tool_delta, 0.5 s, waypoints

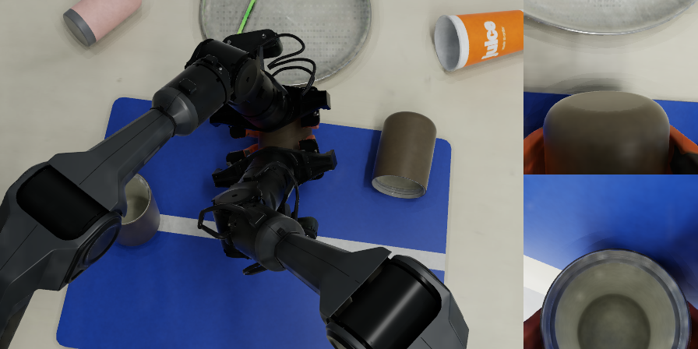R 33 953 420, 25 67 70, -93 36 -1, 75. L 33 954 464, 34 93 15, 94 -34 -1, 75. Camera 993, 0 93 37, 100 0 0

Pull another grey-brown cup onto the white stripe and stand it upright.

R550505441489500511485 L426495481516500502485
